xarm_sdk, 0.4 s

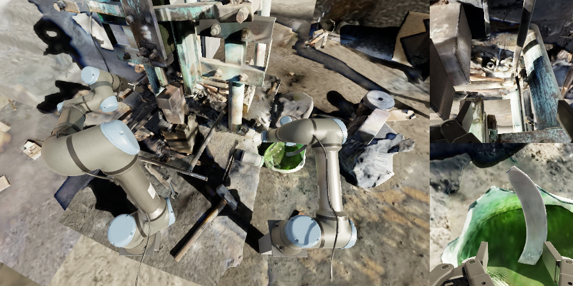R 700 -619 257, 3 -48 -88, -100 0 -4, 60. L 744 448 758, 60 -24 -76, 38 93 1, 88. Camera -125 -23 1502, 55 1 -84, 1 -100 -1
right.set_servo_cartesian([700.0, -619.3, 257.1, -177.2, -28.8, -91.6])
right.set_gripper_position(585)
left.set_servo_cartesian([744.3, 448.2, 757.5, 179.2, 40.4, 157.3])
left.set_gripper_position(850)

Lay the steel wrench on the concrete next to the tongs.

right.set_servo_cartesian([700.0, -619.3, 257.3, -177.2, -28.8, -91.6])
right.set_gripper_position(581)
left.set_servo_cartesian([621.2, 686.8, 746.6, 180.3, 37.5, 161.2])
